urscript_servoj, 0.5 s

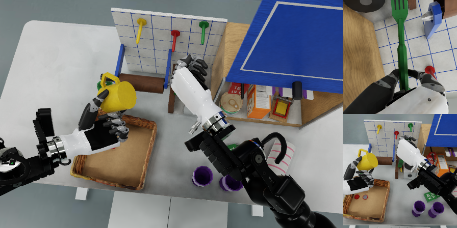R joints 33 -5 49 100 137 12 18, 497 -18 196, 91 -8 -41, 19 96 23, 4, tips -3 153 190, -4 161 211, -19 118 166, -41 124 160, -62 131 156. L joints -42 69 -14 -119 -84 -5 5, 388 150 197, 86 -39 33, 7 -55 -83, 63, tips 13 106 204, 12 185 213, 27 115 170, 49 119 164, 70 124 158. Camera 176 0 757, 32 3 -95, 13 -99 1
servoj([0.5807, -0.0803, 0.8589, 1.7378, 2.3972, 0.2180, 0.3098]) # right
rq_move(244) # right
set_thumb([-0.003, 0.153, 0.190]) # right
set_index([-0.004, 0.161, 0.211]) # right
set_middle([-0.019, 0.118, 0.166]) # right
set_ring([-0.041, 0.124, 0.160]) # right
set_little([-0.062, 0.131, 0.156]) # right
servoj([-0.7322, 1.2072, -0.2506, -2.0710, -1.4718, -0.0836, 0.0890]) # left
rq_move(88) # left
set_thumb([0.013, 0.106, 0.204]) # left
set_index([0.012, 0.185, 0.213]) # left
set_middle([0.027, 0.115, 0.170]) # left
set_ring([0.049, 0.119, 0.164]) # left
set_little([0.070, 0.124, 0.158]) # left

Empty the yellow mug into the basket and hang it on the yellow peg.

servoj([0.5786, -0.0808, 0.8575, 1.7381, 2.3987, 0.2175, 0.3128]) # right
rq_move(255) # right
set_thumb([-0.003, 0.152, 0.190]) # right
servoj([-0.9249, 1.1362, -0.2886, -2.1724, -1.3715, 0.2593, -0.2417]) # left
rq_move(204) # left
set_thumb([0.012, 0.106, 0.204]) # left
set_index([0.012, 0.184, 0.214]) # left
